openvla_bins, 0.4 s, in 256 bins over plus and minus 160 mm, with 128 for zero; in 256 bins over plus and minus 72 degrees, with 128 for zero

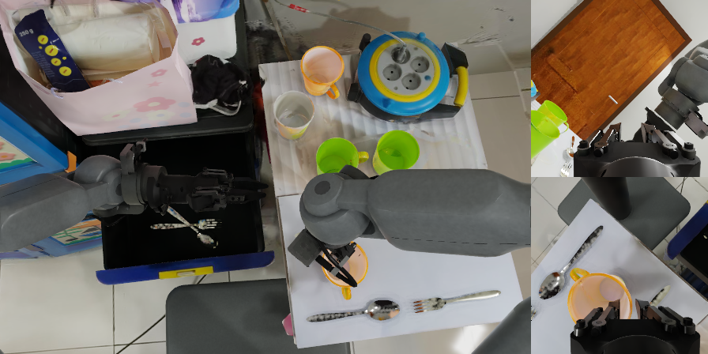R 120 140 1016, 9 33 94, -75 -59 28, 24. L -9 23 905, 99 1 -15, -13 49 -86, 30. Camera 1373, 0 -26 -97

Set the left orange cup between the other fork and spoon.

128 126 122 128 128 128 85 128 128 128 128 128 128 86
